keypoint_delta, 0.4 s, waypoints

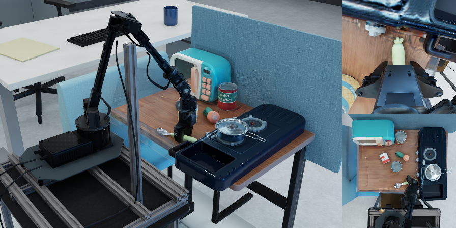R 39 676 1097, 0 100 0, -54 0 -84, 40. Camera 693, 0 48 88, 100 0 0

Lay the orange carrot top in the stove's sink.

R519459529513503483484494476
